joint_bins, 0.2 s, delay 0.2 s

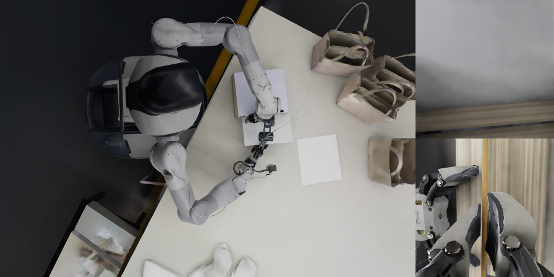R joints -42 -23 -3 -85 72 -39 31, 450 -189 95, 55 83 0, 0 0 -100, 3. L joints 9 -88 5 -68 10 -26 -63, 425 -96 98, -1 -27 -96, -100 0 1, 126. Camera 109 -174 2016, 3 0 -100, 100 -1 3

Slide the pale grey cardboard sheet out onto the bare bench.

128 130 129 133 134 127 137 0 128 128 128 128 128 128 128 255
